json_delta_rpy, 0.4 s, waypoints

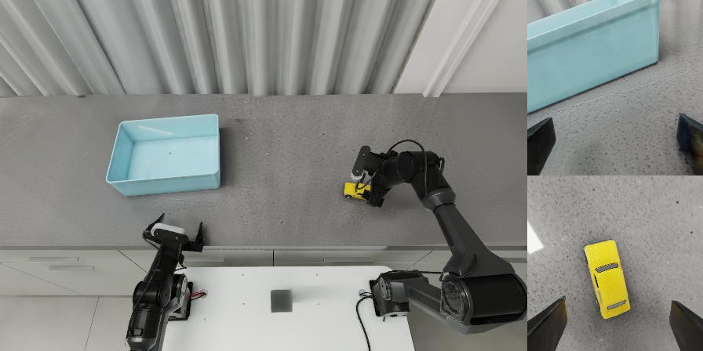R 255 -252 100, 37 8 -92, 84 -46 30, 86. L 167 276 38, 95 -7 -30, -16 -95 -27, 100. Camera -169 30 781, 55 2 -83, 0 -100 -2

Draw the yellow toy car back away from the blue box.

{"right": {"position": {"x": 12.8, "y": 1.8, "z": -30.4}, "rotation": {"roll": -4.0, "pitch": 14.4, "yaw": 11.2}, "grip": 0.85}}
